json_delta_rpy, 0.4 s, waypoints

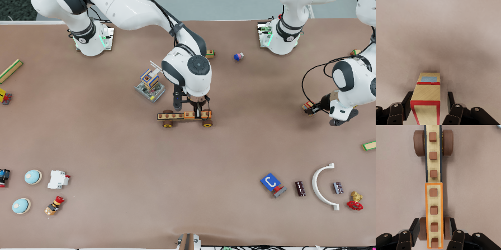R 446 58 111, -1 1 -100, -100 -2 1, 48. L 396 617 30, -22 -13 -97, 50 -87 0, 54. Camera 861 37 1038, -35 -2 -94, -1 100 -2

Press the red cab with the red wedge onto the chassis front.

{"right": {"position": {"x": -0.1, "y": -0.2, "z": -0.7}, "rotation": {"roll": 0.3, "pitch": -0.4, "yaw": 0.0}}, "left": {"position": {"x": -1.8, "y": -0.1, "z": 1.4}, "rotation": {"roll": -0.4, "pitch": 0.1, "yaw": -0.1}}}
